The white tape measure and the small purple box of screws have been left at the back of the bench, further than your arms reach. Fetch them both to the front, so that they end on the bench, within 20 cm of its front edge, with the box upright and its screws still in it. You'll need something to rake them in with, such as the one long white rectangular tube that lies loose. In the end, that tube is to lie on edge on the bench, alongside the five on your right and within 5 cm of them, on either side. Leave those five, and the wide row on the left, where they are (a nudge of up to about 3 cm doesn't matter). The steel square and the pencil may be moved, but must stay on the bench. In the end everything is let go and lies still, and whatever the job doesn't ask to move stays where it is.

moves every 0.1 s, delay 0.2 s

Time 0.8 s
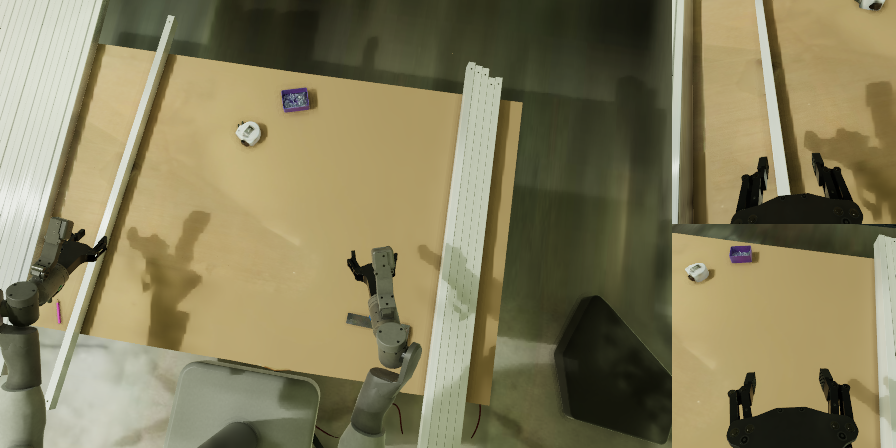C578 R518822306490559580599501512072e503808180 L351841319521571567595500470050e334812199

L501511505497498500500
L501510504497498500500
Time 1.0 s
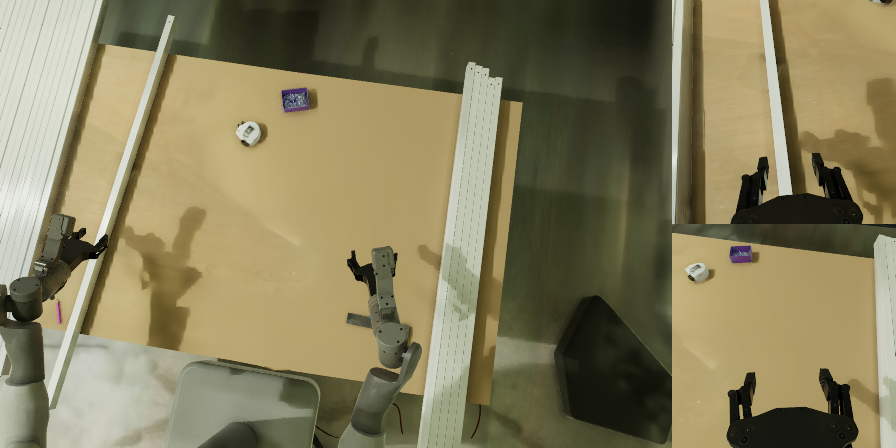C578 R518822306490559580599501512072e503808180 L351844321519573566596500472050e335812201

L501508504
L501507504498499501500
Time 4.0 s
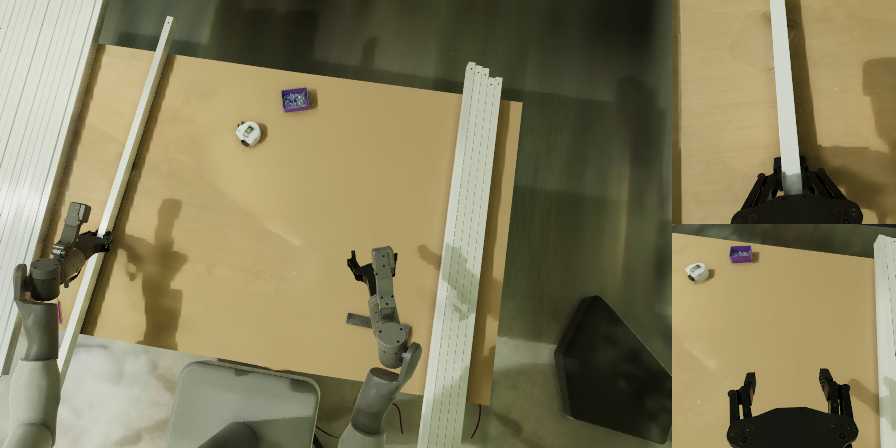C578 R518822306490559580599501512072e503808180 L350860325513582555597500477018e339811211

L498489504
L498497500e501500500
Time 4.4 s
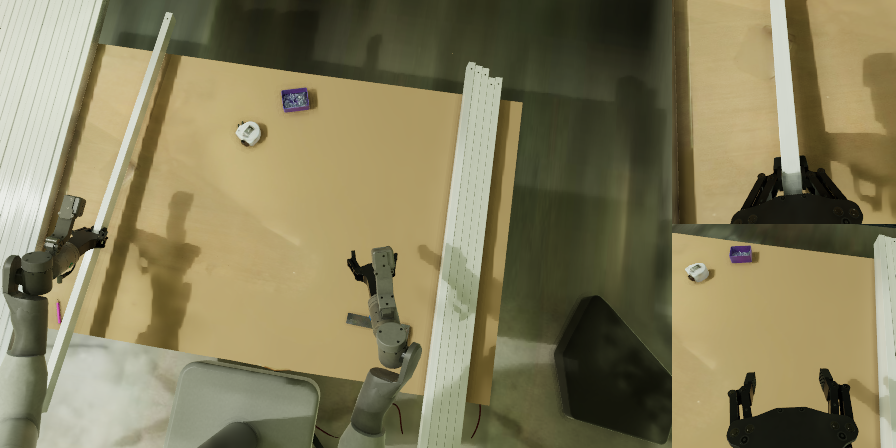C578 R518822306490559580599501512072e503808180 L350853325513584553597499477018e333807214

L499497501e515508498
L500497501e515508498
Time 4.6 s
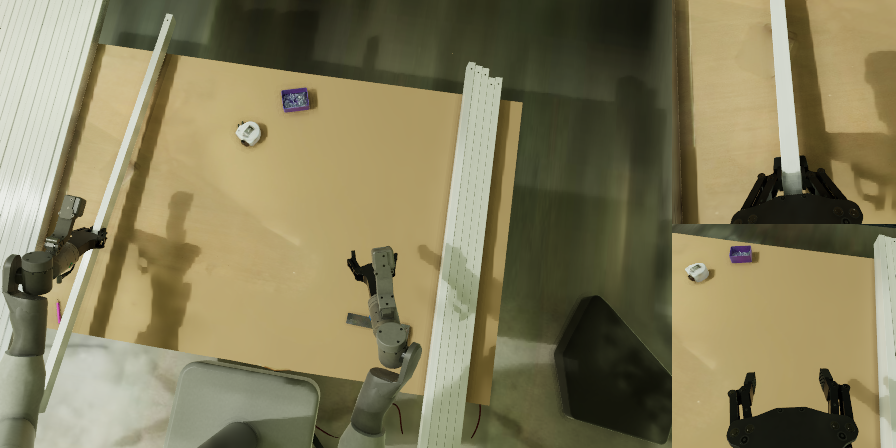C578 R518822306490559580599501512072e503808180 L349853325513584553597500477018e332807214

L500498501e515508498
Le515508498
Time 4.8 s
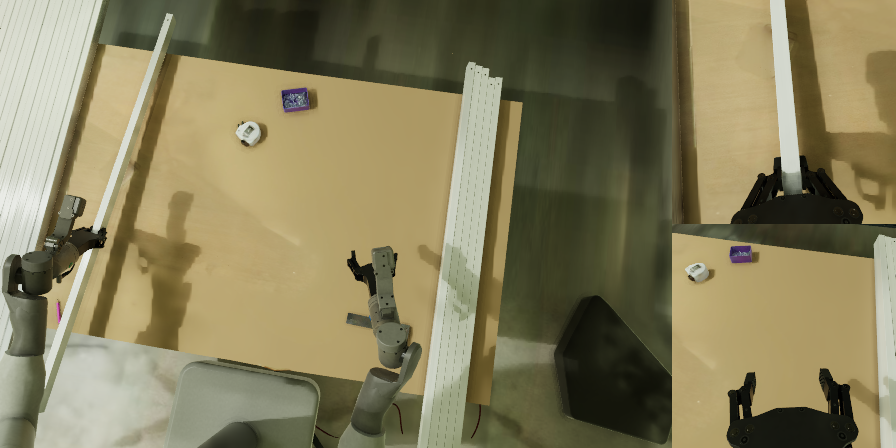C578 R518822306490559580599501512072e503808180 L350853325513584553597500477018e332807214

Le516508498
Le516508498
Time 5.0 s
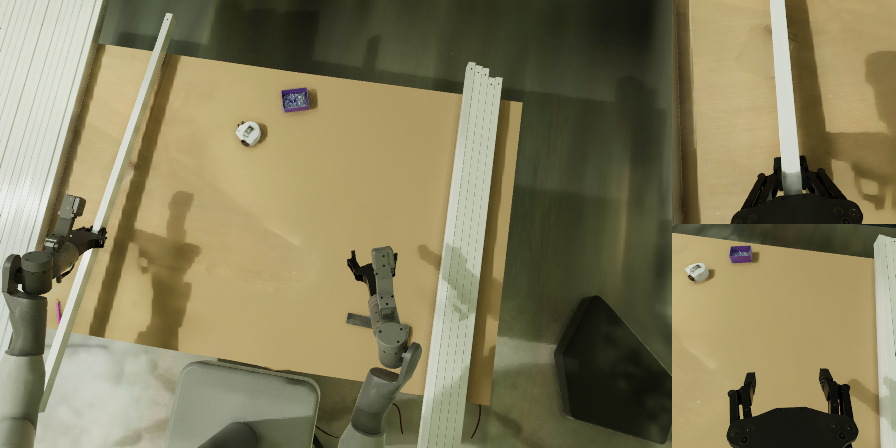C578 R518822306490559580599501512072e503808180 L350853326513584553597500477018e332807214

Le516508498
L503499506500504500490
L506499512500508500490
L509500522500513502490
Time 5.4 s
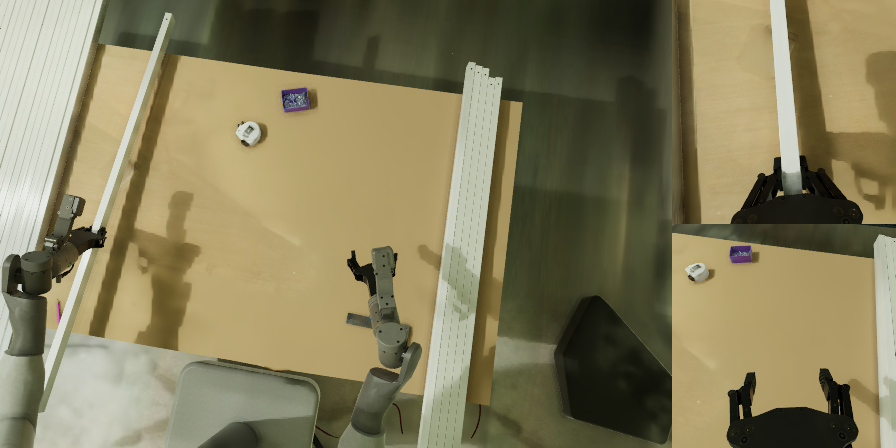C578 R518822306490559580599501512072e503808180 L350853326513584553597499476018e331806215

L511501528500516503490
L510500530502517506490e487469533
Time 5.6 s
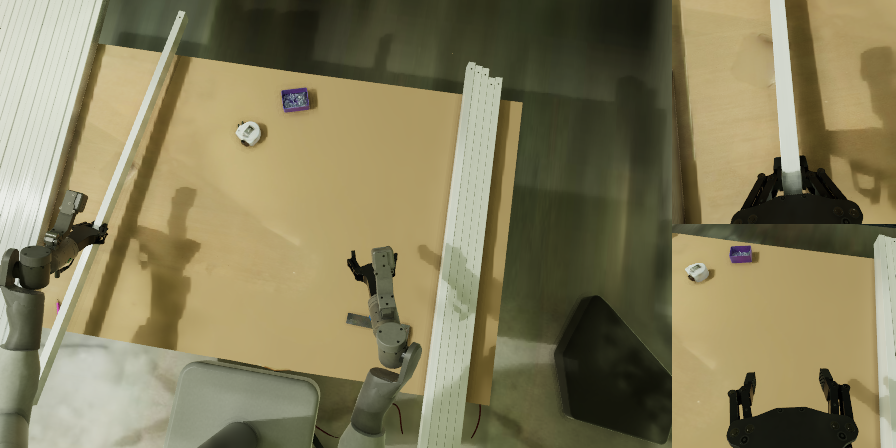C578 R518822306490559580599501512072e503808180 L351852329517583552595499469018e329803218

L508500528503517508490e494472530
L507500524504517510490
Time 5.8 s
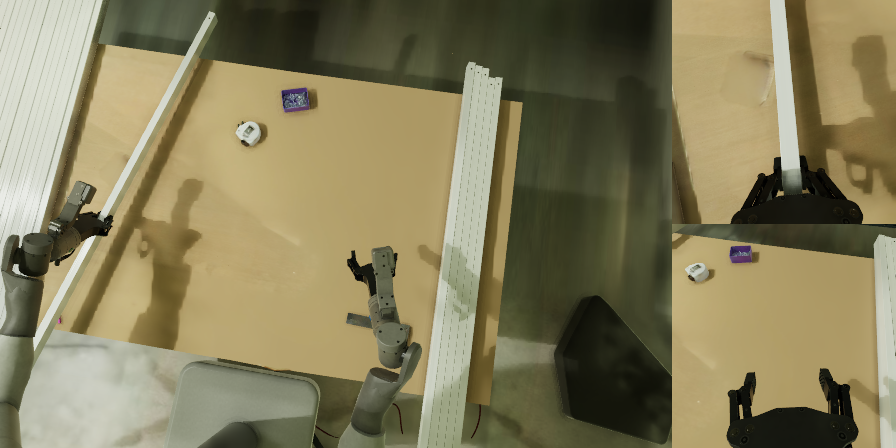C578 R518822306490559580599501512072e503808180 L355852337523583551589503455018e326796226

L507500523505515510490
L506499521506515510490
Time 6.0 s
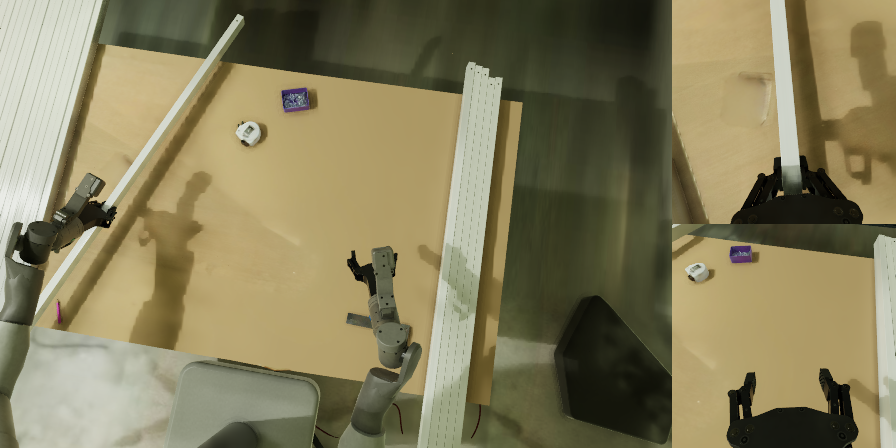C578 R518822306490559580599501512072e503808180 L356852341523583551584509447018e325792230

L506500518507515509490
L506504515507515509490
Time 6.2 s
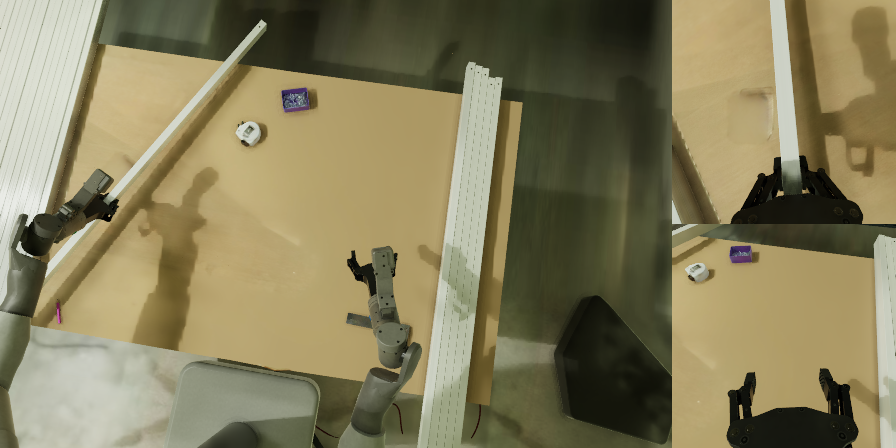C578 R518822306490559580599501512072e503808180 L357851347523582552575520437018e326788235

L504508513506515509490
L503508510505513508490
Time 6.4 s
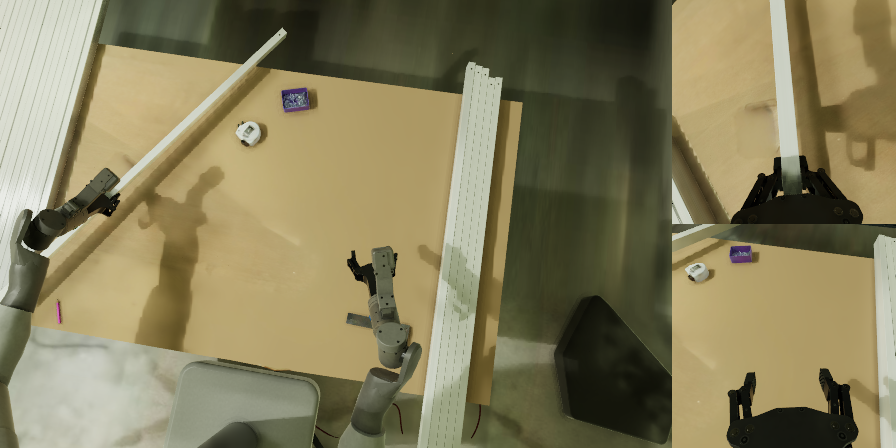C578 R518822306490559580599501512072e503808180 L358851350524581554568526432018e327787237

L501506507504512506490
L500504504503511504490
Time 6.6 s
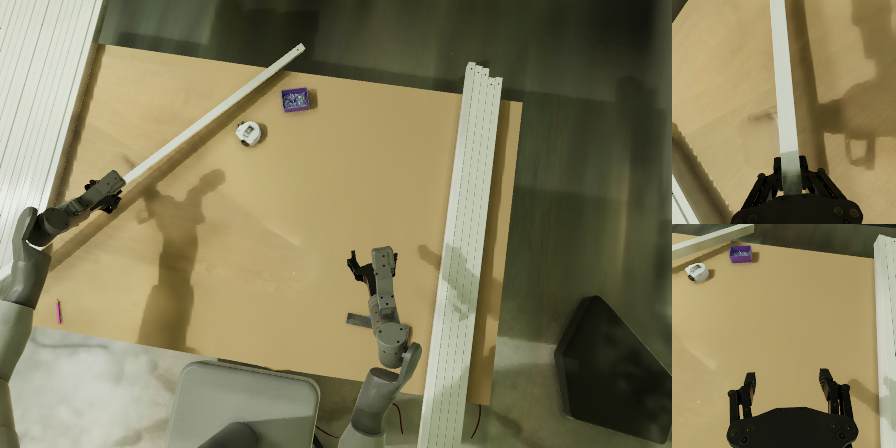C578 R518822306490559580599501512072e503808180 L359852353524580556559534426018e328786238

L499502502503510503490
R491500498500497499478 L499502499502511503490
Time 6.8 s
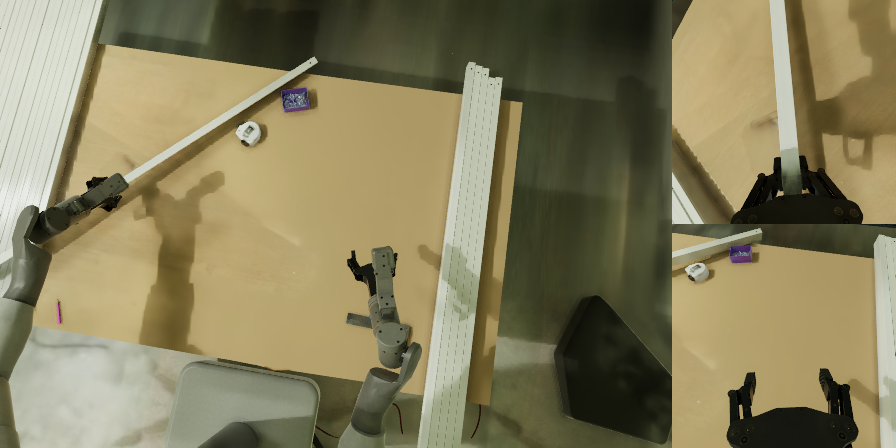C578 R518822306490559580599501512072e503808180 L359853355527578556549539422018e328784239

R482500496501494498478 L497503498501512503490
R471501493501491496485 L496502496500511502490
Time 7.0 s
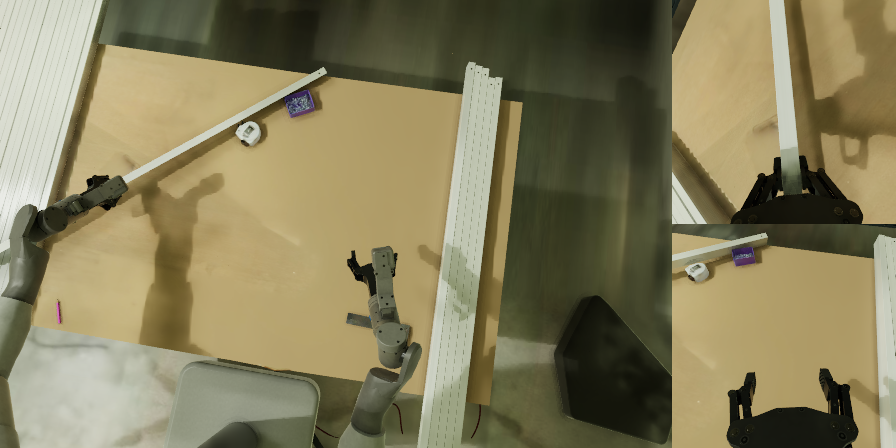C578 R518822306490559580599501512069e503808180 L359853355529577556544541420018e328784240

R466503490501489495500 L496503493499510501490
R469503491501490496500 L496503493499508501490
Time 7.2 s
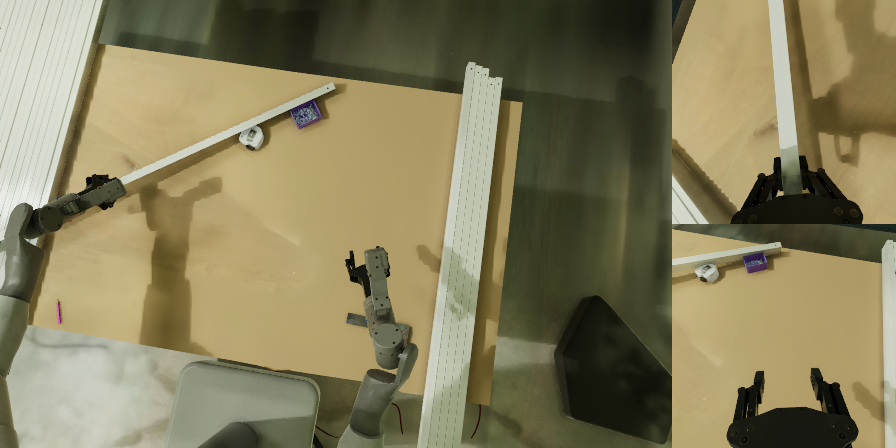C578 R514822305487558580599499517052e503808179 L359852355533577554537543417018e328783240

R470504491501490496500 L496503492499507501490
R466503491501489495500 L496503490499508501490
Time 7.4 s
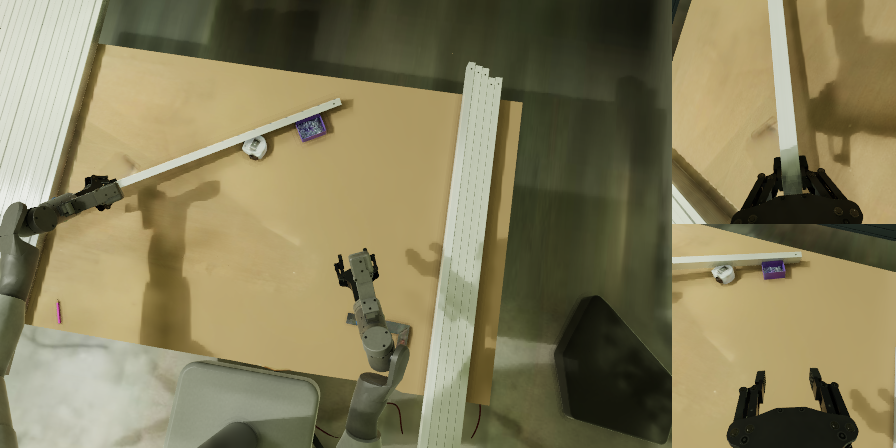C578 R505822303482558580596495526050e504808176 L358852354537577552530543415018e327782241

R468503491500490495500 L497504490499508501490
R468504491501489496500 L497504489499507501490
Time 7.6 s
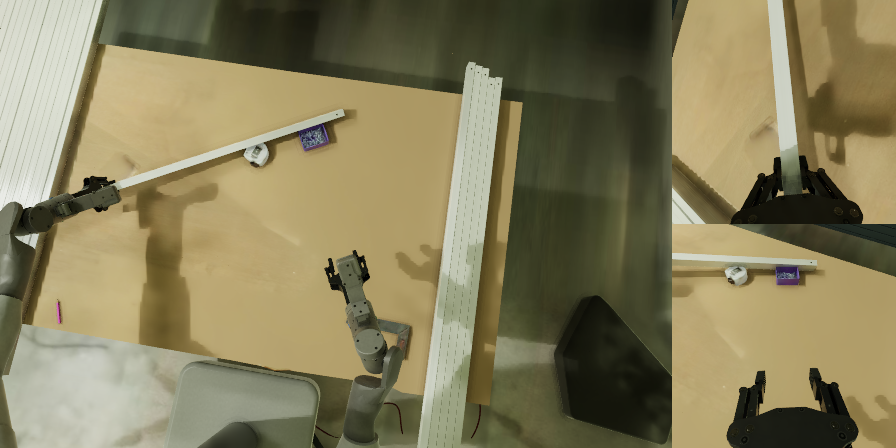C578 R499823302478558579594491533050e504808174 L357852352540577549525543413018e327781241

R466504491501488495500 L496503487499507501490
R469505491500490496500 L497504487499507501490
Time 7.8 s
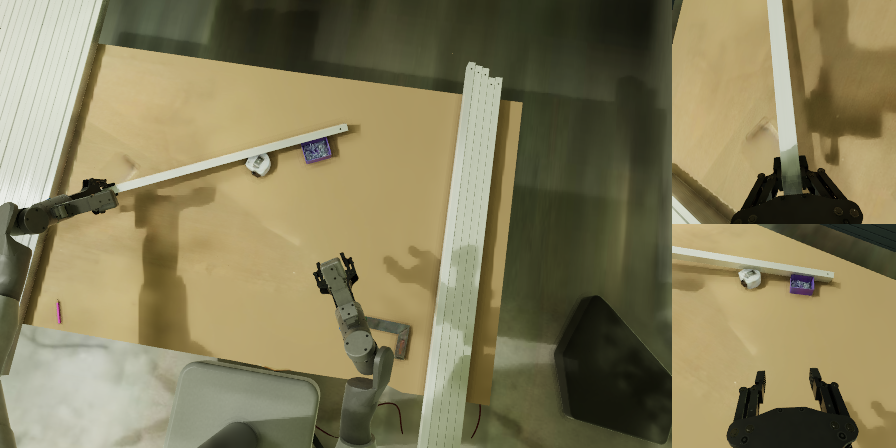C578 R493823301474558577591488540050e505808173 L357852351542577547520543412018e326780240

R468504491501490496500 L498505485498507501490
R466505490502489495500 L498505483498507501490
